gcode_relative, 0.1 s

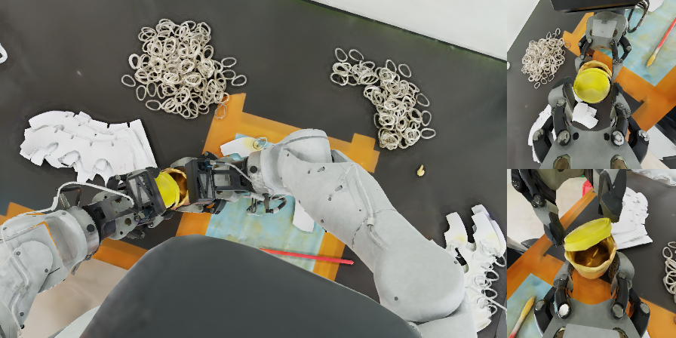R 262 187 33, -47 81 -35, 86 50 0, 68. L 240 207 81, 66 -41 -63, -67 -69 -26, 63. Camera 181 7 1038, 16 7 -98, 38 -92 0

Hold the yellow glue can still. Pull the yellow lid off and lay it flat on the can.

T1 G91 G1 X-0.4 Y0.1 Z0.0 A0.0 B0.0 C0.0 S49.9
T2 G91 G1 X0.0 Y0.0 Z0.0 A0.0 B-0.1 C0.1 S44.7
